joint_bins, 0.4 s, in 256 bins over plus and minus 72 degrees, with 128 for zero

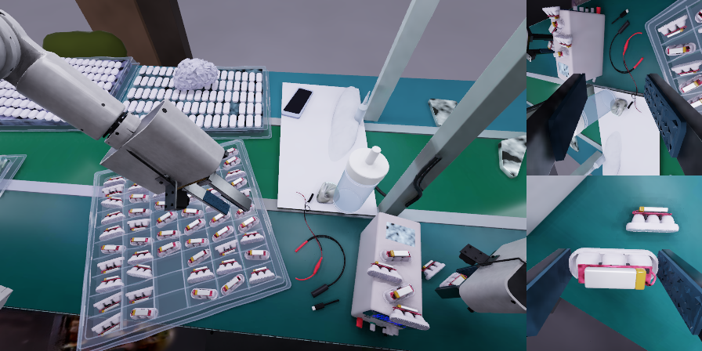R joints -48 53 43 -108 56 103 18, 351 -322 98, 6 5 -100, 54 -84 -1, 61. L joints -139 -82 131 -93 -72 95 130, 432 121 283, -13 -63 -77, 16 75 -64, 42. Camera 254 66 635, 56 1 -83, 1 -100 -1

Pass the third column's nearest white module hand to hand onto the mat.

117 128 118 135 116 108 126 122 128 128 128 128 128 128 128 115
